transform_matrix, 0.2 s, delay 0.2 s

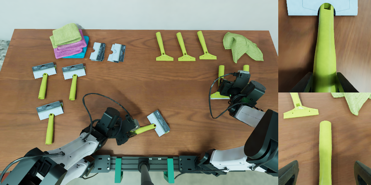R 383 -417 83, 82 -15 -55, -18 -98 -1, 66. L 141 53 27, 7 -70 -71, -91 -34 24, 27. Camera 64 34 794, 34 -1 -94, 0 -100 1
right matrix: 0.539 -0.179 0.823 0.383 -0.105 -0.984 -0.146 -0.417 0.836 -0.008 -0.549 0.083; gripper: 0.066
left matrix: 0.407 -0.911 0.071 0.141 -0.628 -0.336 -0.702 0.053 0.663 0.241 -0.709 0.027; gripper: 0.027

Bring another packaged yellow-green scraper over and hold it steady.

right matrix: 0.539 -0.180 0.823 0.383 -0.105 -0.984 -0.147 -0.417 0.836 -0.007 -0.549 0.083
left matrix: 0.405 -0.911 0.074 0.142 -0.626 -0.335 -0.704 0.052 0.666 0.239 -0.706 0.039; gripper: 0.000
